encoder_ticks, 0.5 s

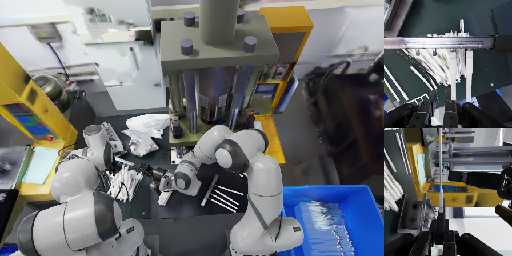R joints 4 42 37 -133 150 114 75, 399 259 192, 42 91 -2, 2 2 100, 16. L joints 27 -13 -16 -154 2 135 35, 364 373 215, -12 6 -99, -42 -91 -1, 17. Camera -101 -28 1327, 53 -1 -85, -6 -100 -2
2099,2522,2475,538,3759,3342,2897,16,2359,1896,1864,295,2068,3589,2441,17

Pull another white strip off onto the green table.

2099,2522,2475,538,3758,3342,2897,0,2342,1863,1853,273,2049,3574,2429,17
